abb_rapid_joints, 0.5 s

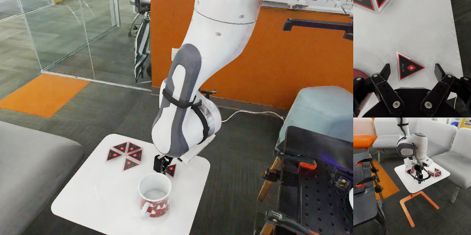R joints -1 56 -3 -118 23 175 -11, 507 -67 9, 0 0 -100, -27 -96 0, 88. Camera 312 412 632, 29 -73 -61, -91 -40 5
MoveAbsJ [-0.6,56.4,-3.4,-118.5,22.6,175.2,-10.9], vmax, fine, tool0;
g_MoveTo 87.7;

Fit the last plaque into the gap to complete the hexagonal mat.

MoveAbsJ [-0.5,56.0,-3.5,-119.0,22.6,175.2,-10.8], vmax, fine, tool0;
g_MoveTo 88.0;
